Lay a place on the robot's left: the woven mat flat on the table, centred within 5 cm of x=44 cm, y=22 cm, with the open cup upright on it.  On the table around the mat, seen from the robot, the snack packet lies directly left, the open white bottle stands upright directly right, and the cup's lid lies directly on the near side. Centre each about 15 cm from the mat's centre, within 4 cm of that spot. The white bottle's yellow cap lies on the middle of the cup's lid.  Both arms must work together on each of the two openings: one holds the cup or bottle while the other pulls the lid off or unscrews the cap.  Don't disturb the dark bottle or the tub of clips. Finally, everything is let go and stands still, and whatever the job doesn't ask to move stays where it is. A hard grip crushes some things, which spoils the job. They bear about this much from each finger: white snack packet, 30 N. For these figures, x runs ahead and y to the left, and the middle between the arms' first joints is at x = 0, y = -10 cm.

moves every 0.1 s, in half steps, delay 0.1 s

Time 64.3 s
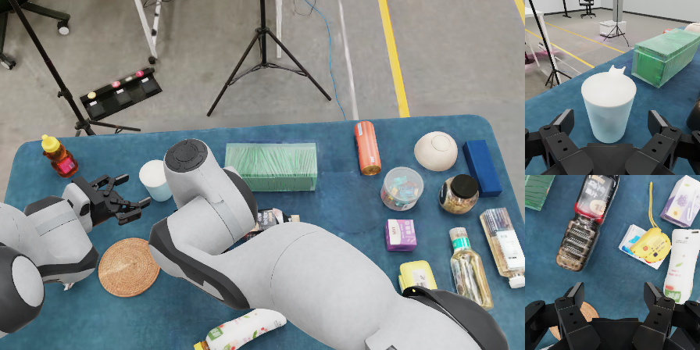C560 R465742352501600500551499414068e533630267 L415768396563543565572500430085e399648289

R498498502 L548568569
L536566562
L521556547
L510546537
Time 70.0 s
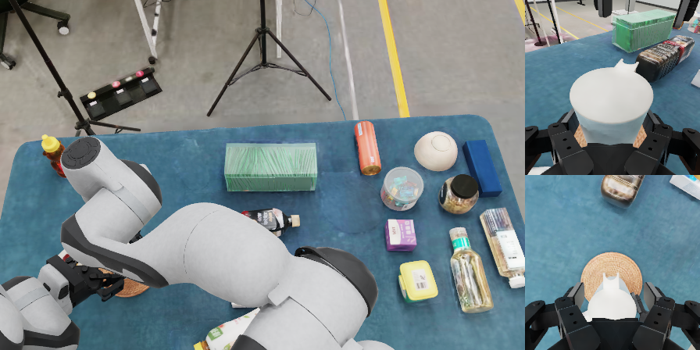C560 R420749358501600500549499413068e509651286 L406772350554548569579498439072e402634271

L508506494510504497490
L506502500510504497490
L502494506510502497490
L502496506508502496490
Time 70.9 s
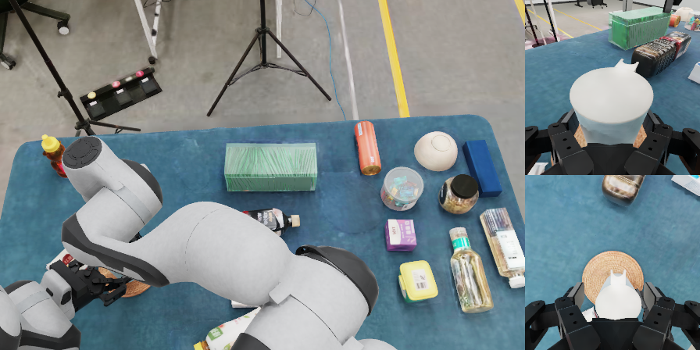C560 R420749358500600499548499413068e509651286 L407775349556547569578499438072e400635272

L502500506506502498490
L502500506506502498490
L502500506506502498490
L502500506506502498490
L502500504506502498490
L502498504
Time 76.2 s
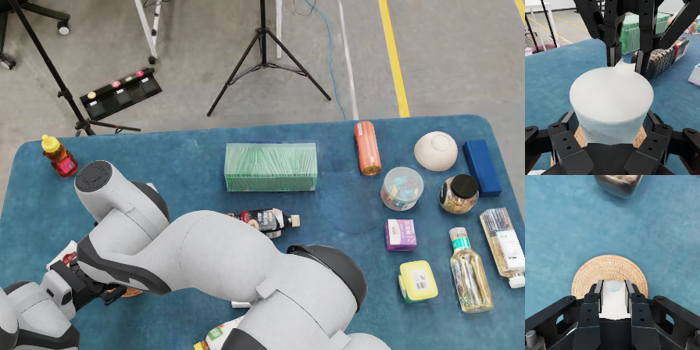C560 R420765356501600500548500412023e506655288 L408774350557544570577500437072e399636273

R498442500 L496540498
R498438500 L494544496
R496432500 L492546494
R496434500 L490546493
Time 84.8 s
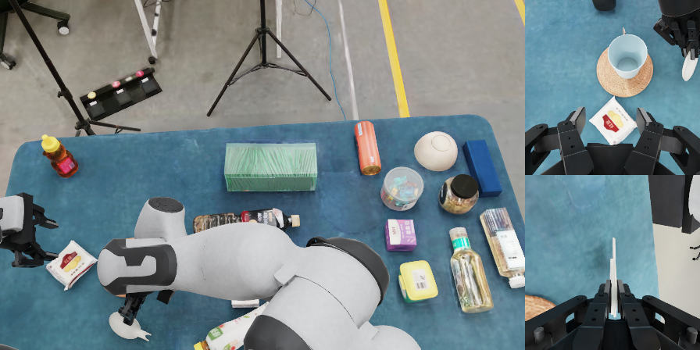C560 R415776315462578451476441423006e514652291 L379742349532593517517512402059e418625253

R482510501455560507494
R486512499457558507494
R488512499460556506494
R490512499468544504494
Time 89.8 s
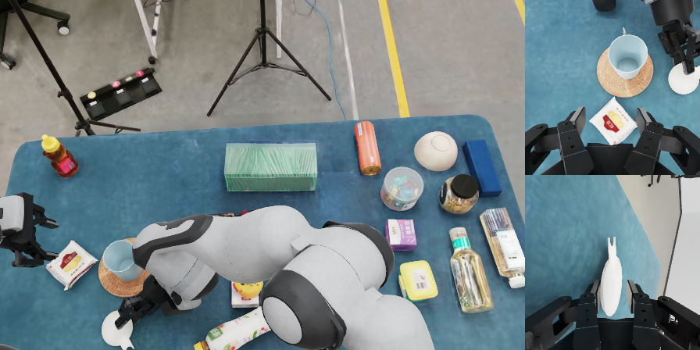C560 R411785315431555452455417469030e519662304 L379742349532593517517512402059e418625253

R508498500507500486500
R510500499511500481500
R512506499513500477500
R514508497518500475500
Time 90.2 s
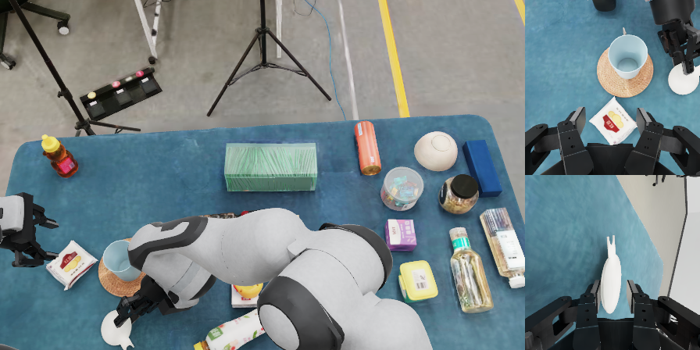C560 R410784316434559454452419466030e517660301 L379742349532593517517512402059e418625253

R518508497518500473500
R520508497516500475500
R522508497515500477500
R526508502511500483500
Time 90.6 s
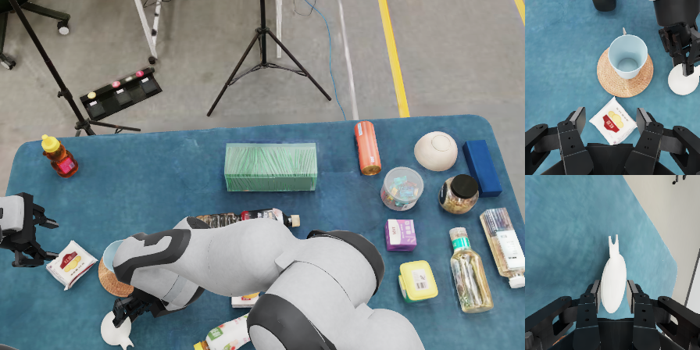C560 R410784316440569458444427461030e514657297 L379742349532593517517512402059e418625253

R530510506509500487500
R539510512505500490500
R545512517504502492500
R547510517502502494500
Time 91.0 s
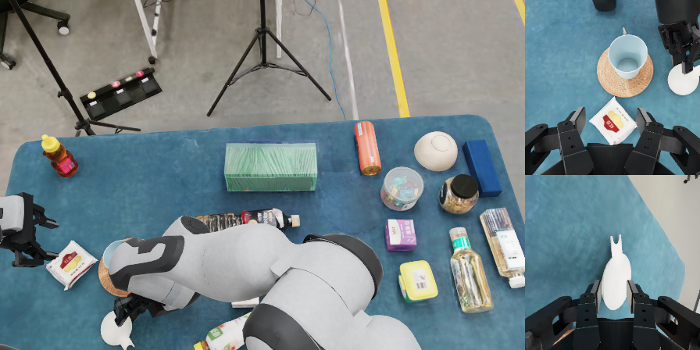C560 R412784317444573461441431458030e513655294 L379742349532593517517512402059e418625253

R547508515
R543504513
R542502508
R536492504
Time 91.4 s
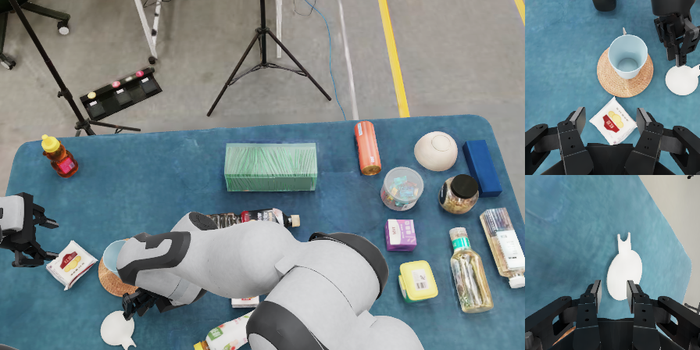C560 R416784320444574462439432459030e514655295 L379742349532593517517512402059e418625253

R532484500
R530476498502494498500
R530472498
R528480496
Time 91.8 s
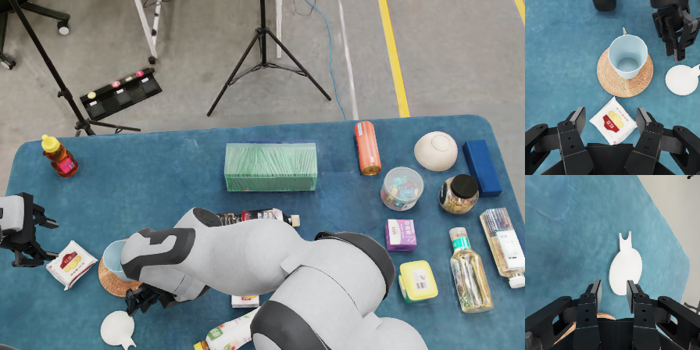C560 R418782322444574462439432459030e516653294 L379742349532593517517512402059e418625253

R526490494
R524500493
R523506491
R518506493
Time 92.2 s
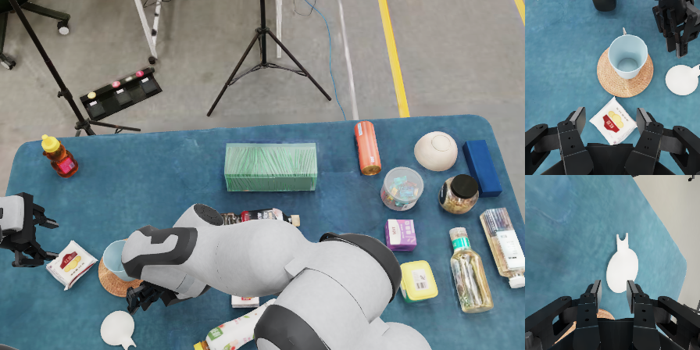C560 R419779322444574462440433457030e517651293 L379742349532593517517512402059e418625253

R510502497
R502496498
R496494498
R494494498
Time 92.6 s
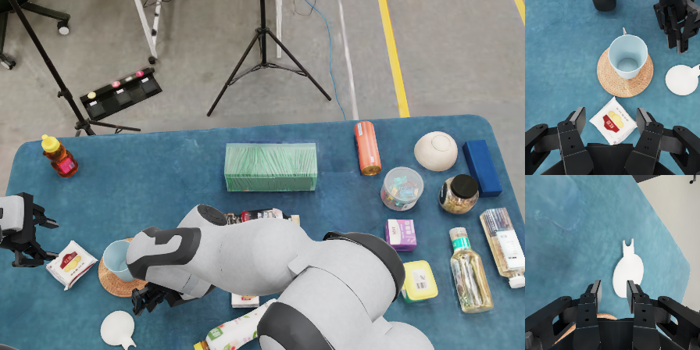C560 R422780322446574461439433457030e518651293 L379742349532593517517512402059e418625253

R496498500
hold
hold
hold
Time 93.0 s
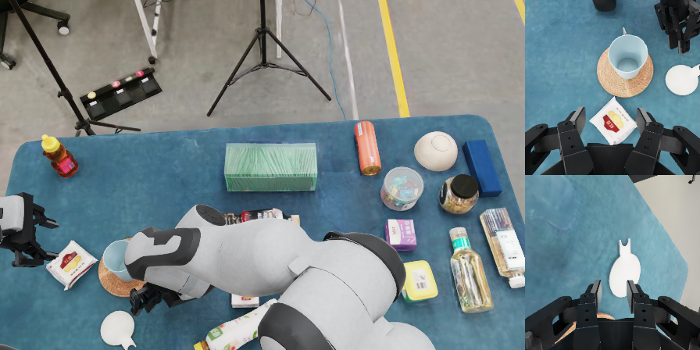C560 R421779321445574461439433457030e518650293 L379742349532593517517512402059e418625253

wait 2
R500498502
R502494502
R506476504
R510456507
R524434505502492496540
R538418502506484494540
R556424495515470487540
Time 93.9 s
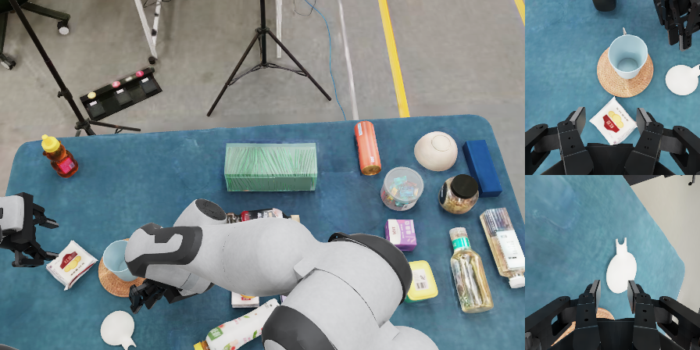C560 R422774322447575461440434456039e520647291 L379742349532593517517512402059e418625253

R571436486521458483539
R580460477525446477526
R582480469528440476513
R578494467530436474500
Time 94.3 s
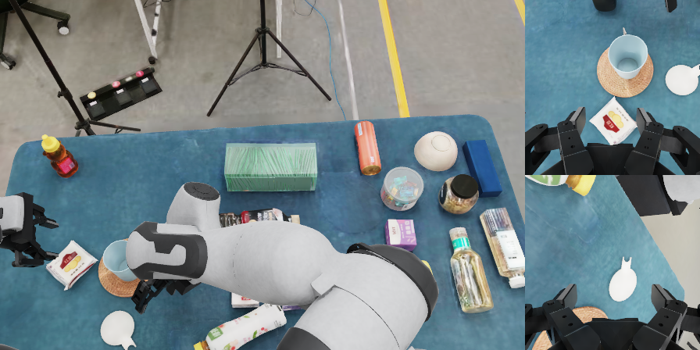C560 R433766322464583458447445436085e524640283 L379742349532593517517512402059e418625253

R574500466531436476500
R572500466531434476500
R574496466529432478500
R576494468529430478500
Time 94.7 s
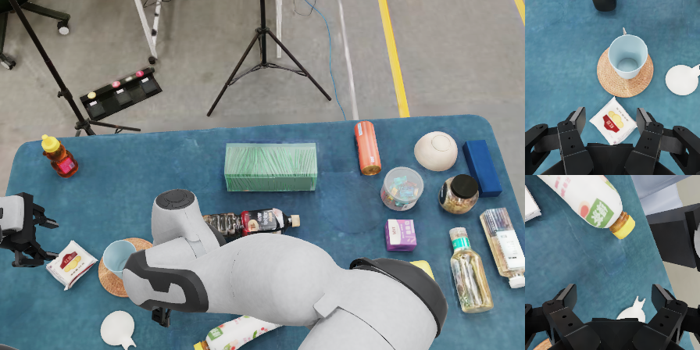C560 R446766317491593465465464414085e524636277 L379742349532593517517512402059e418625253

R578492471529428478500
R578490471529428478500
R578490469527428478500
R578490469527428478500
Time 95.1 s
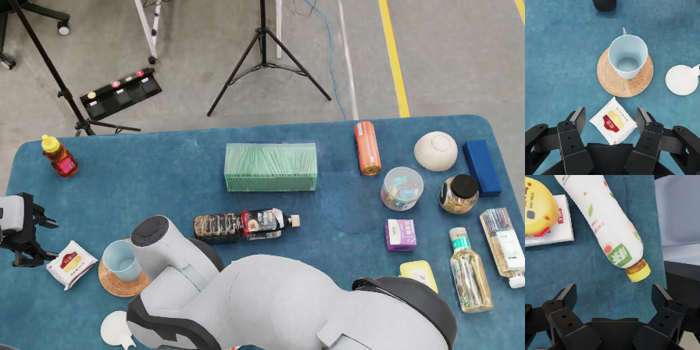C560 R458767314515597481494482402085e526633270 L379742349532593517517512402059e418625253

R578490471527428478500
R572490472525432479500
R564490474523436483500
R543490479517450489500
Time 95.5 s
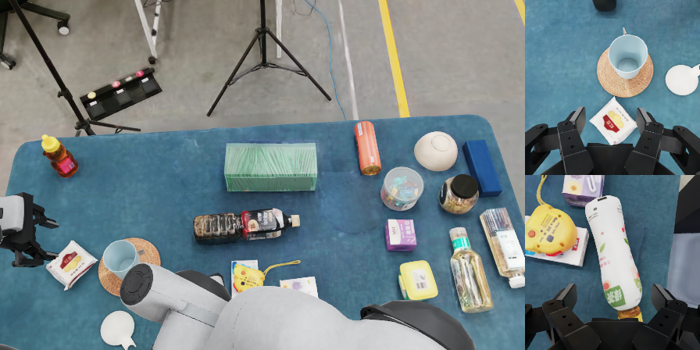C560 R471767310532595504526495404085e528629262 L379742349532593517517512402059e418625253

R527492484510462495500
R509492490506476498500
R496492496502484502500
R488494497500490504500
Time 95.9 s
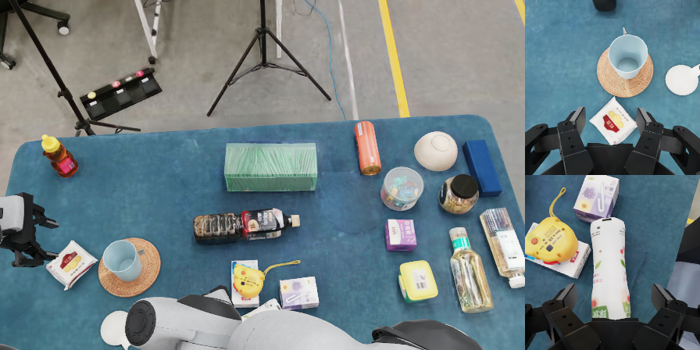C560 R477766308536592516542499409085e531627256 L379742349532593517517512402059e418625253

R486496497498492506500
R484496497498492506500
R486496497498492504500
R490496497498494504500
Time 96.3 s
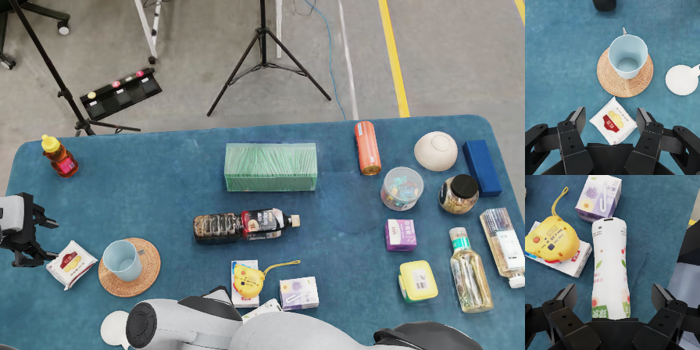C560 R477766308535592517544500410085e532627256 L379742349532593517517512402059e418625253

R492496498
R496498498
hold
hold
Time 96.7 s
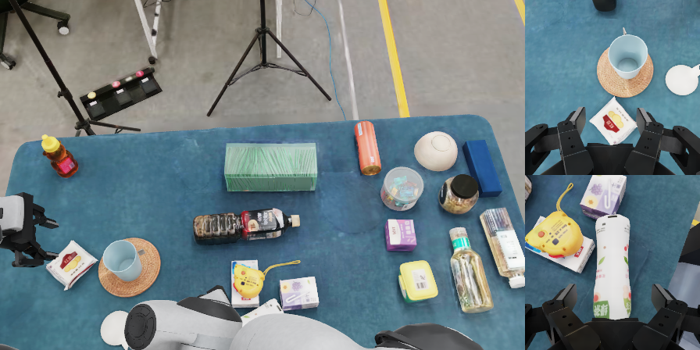C560 R475765308534592518546500411085e532627255 L379742349532593517517512402059e418625253

hold
hold
hold
hold
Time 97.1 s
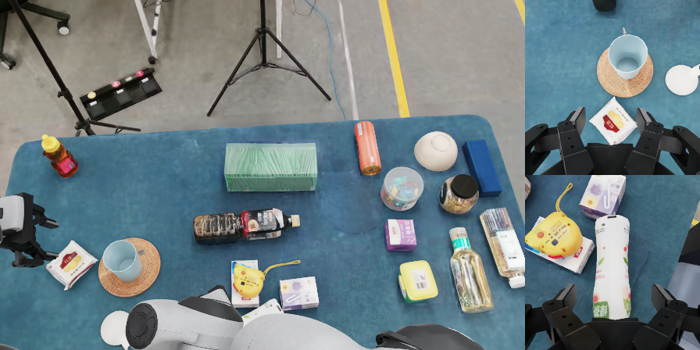C560 R476765308534593517546500411085e532627255 L379742349532593517517512402059e418625253

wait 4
R502500502
R506500504
R525500514500494500500
R541500522500490500500
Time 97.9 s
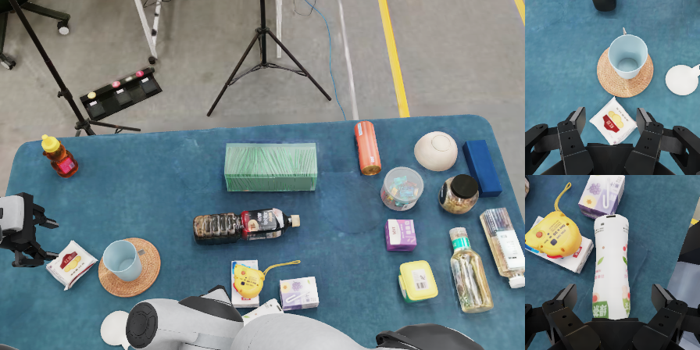C560 R476765308534593517546499411085e532627255 L379742349532593517517512402059e418625253

R566500536502486500500
R585498547502484500500
R587496551504482498500
R583494547506482498500
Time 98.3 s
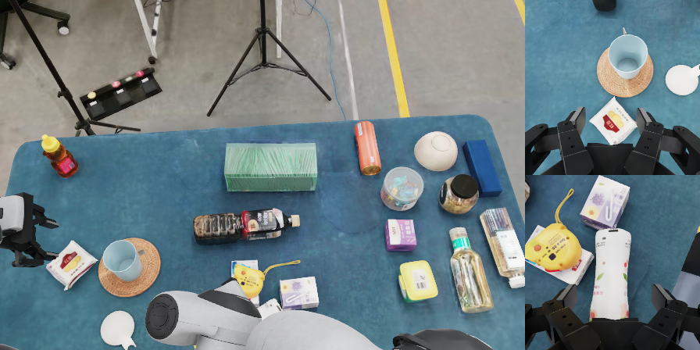C560 R484766312532593517551498414085e535626254 L379742349532593517517512402059e418625253

R558494534506486498500
R537494522506490498500
R519496513504494498500
R511496513504494498500
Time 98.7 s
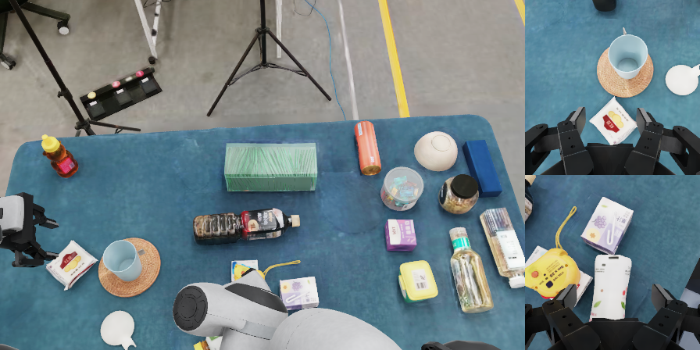C560 R492766316531593519555498417085e539625252 L379742349532593517517512402059e418625253

R507498512504496498500
R507498512504496498500
R509498513504496498500
R509498513504496498500
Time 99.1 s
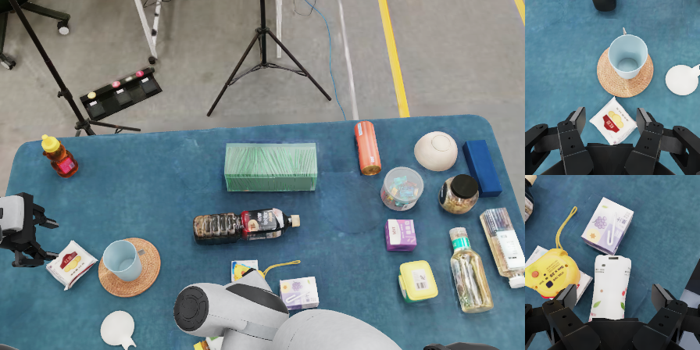C560 R492766316531593519556499417085e539625252 L379742349532593517517512402059e418625253

R507498510
R506498506
hold
hold
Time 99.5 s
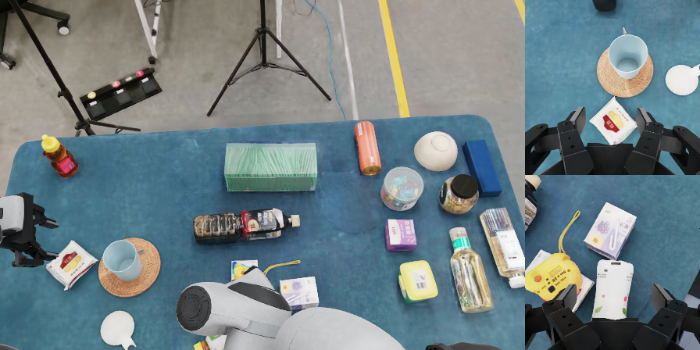C560 R493766317531593521557499418085e540625252 L379742349532593517517512402059e418625253

hold
hold
hold
hold
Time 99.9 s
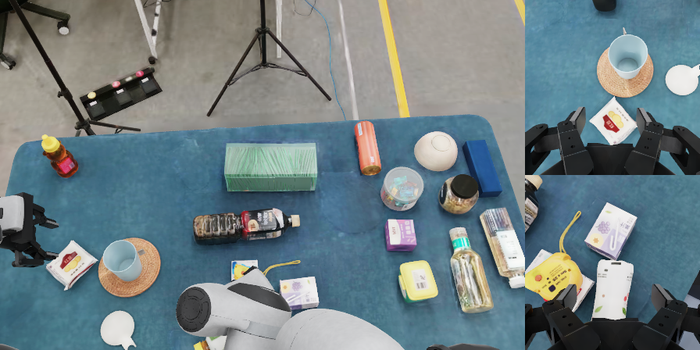C560 R493765317531593521558500418085e540625251 L379742349532593517517512402059e418625253

hold
hold
R496502498500502500488
R490502495502504498488
R469506484502508496490
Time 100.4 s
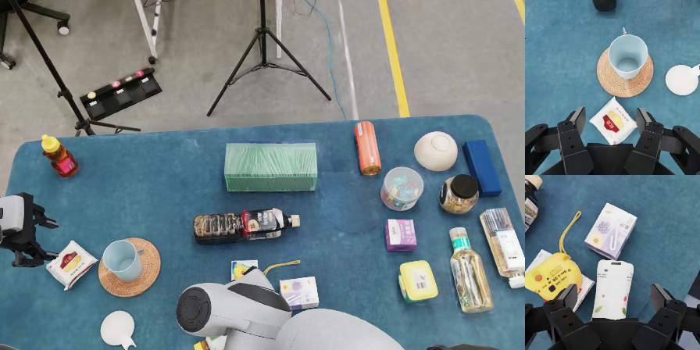C560 R493765317531593521557500418078e540625251 L379742349532593517517512402059e418625253

R449510475504510492500
R422514465505516488500
R398520458505518486500
R390528459503520486500
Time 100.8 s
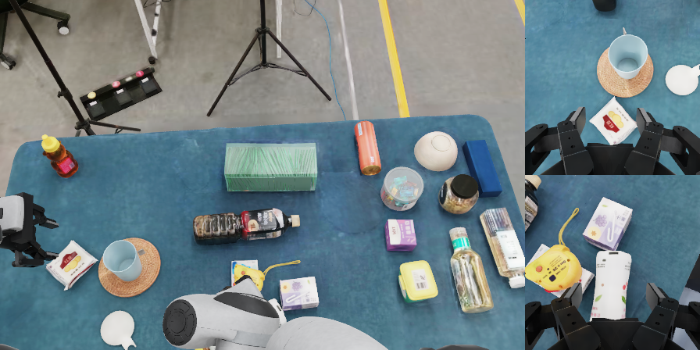C560 R488764313534591524553502415073e538625251 L379742349532593517517512402059e418625253

R394534462501518486500
R421536475497516488500
R445532487495512490500
R468526496494510492500
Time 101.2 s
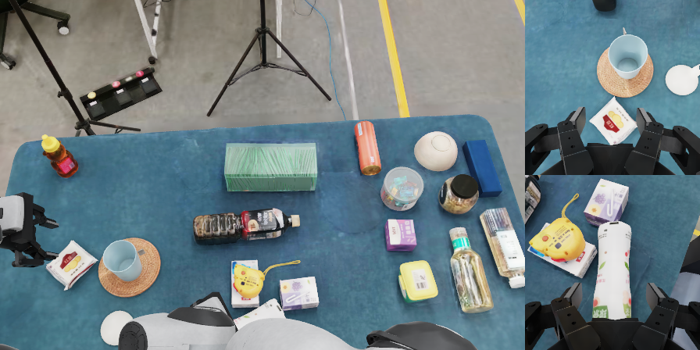C560 R476766307539589525548503412073e530628256 L379742349532593517517512402059e418625253

R480520499494508494500
R486516497496506496500
R488514495496506496500
R488512495496506496500
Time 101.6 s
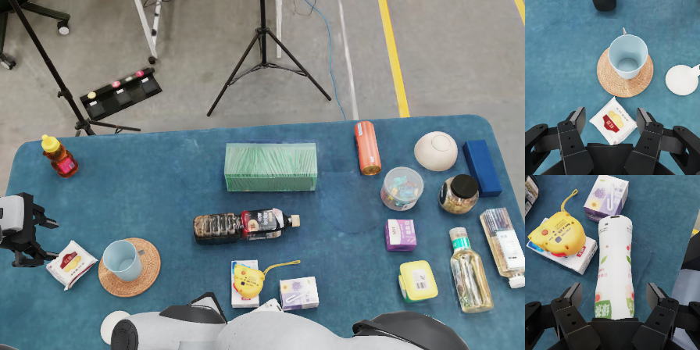C560 R474767308540589523547502412073e528629259 L379742349532593517517512402059e418625253

R488512495496504496500
R486512495496504496500
R488512495496504498500
R492510496
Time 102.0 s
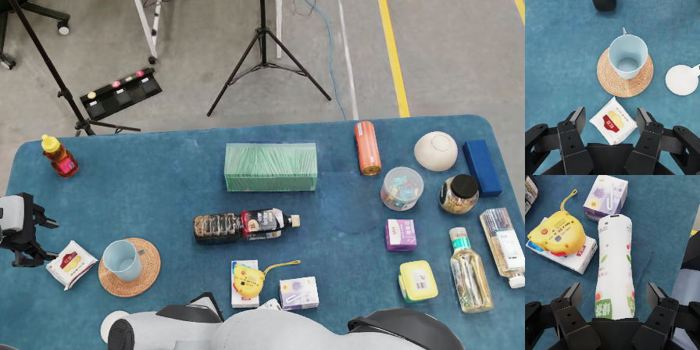C560 R473768307542588523546501411073e526629260 L379742349532593517517512402059e418625253

R498506498
hold
R504496500
R502494500
